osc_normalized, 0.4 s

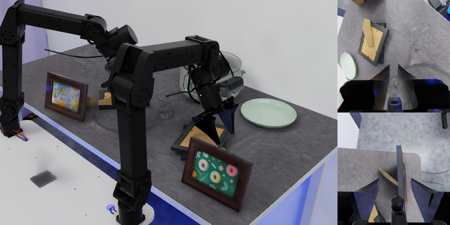R 263 -391 176, -2 -53 -85, -100 -2 4, 61. L 281 -37 166, 20 -50 -84, -62 60 -50, 15. Camera -496 -897 772, 63 59 -50, 68 -73 1

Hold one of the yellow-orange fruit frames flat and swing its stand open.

[0.270, 0.299, -0.112, 0.513, -0.252, -0.367, -0.42, 0.302, -0.456, -0.291, -0.288, 0.003, -0.137, 1.00]
